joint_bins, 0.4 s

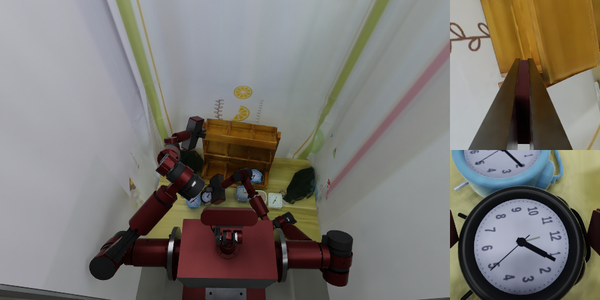R joints 135 -107 -112 -58 38 88 -63, 413 112 48, -5 61 -79, 100 9 1, 92. L joints 137 -130 98 95 42 -33 28, 625 127 411, 69 -40 -60, -52 31 -80, 0. Camera -183 18 1401, 57 -1 -82, 1 -100 2

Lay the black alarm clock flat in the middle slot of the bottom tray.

127 128 128 131 129 125 125 144 128 128 128 128 128 128 128 0
